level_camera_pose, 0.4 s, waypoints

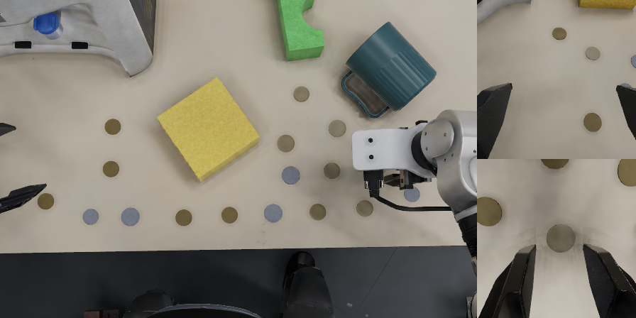R 199 830 129, -25 97 -2, -2 1 100, 36. L -276 774 130, 68 64 36, 52 -7 -85, 85. Camera 852, 0 99 16, 100 0 0
R550707282475597498498501600036 L431693283568564536552493415085

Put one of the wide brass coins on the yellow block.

R549708283474597498497502600036
